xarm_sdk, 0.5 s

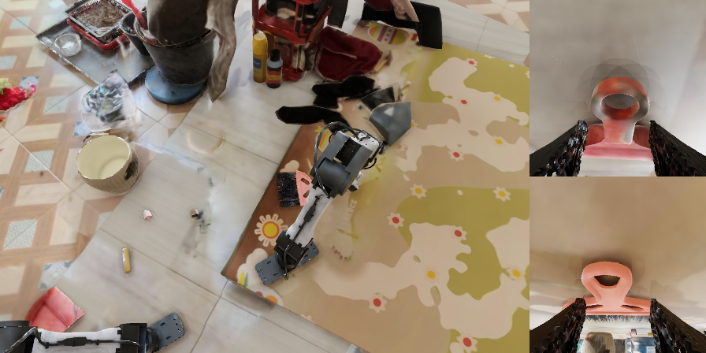R 159 -470 24, 22 45 -86, -89 45 1, 55. L 164 532 26, 10 -26 -96, 90 44 -3, 55. Camera -185 -43 1027, 42 -24 -88, -50 -87 0
right.set_servo_cartesian([159.2, -470.3, 23.7, 179.5, 30.4, -117.0])
right.set_gripper_position(501)
left.set_servo_cartesian([163.8, 532.4, 26.0, -178.5, 16.2, 116.6])
left.set_gripper_position(501)

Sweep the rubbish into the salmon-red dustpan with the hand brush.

right.set_servo_cartesian([163.6, -467.2, 14.2, 180.1, 29.8, -116.1])
right.set_gripper_position(497)
left.set_servo_cartesian([164.5, 534.6, 18.8, -179.3, 15.4, 116.4])
left.set_gripper_position(495)
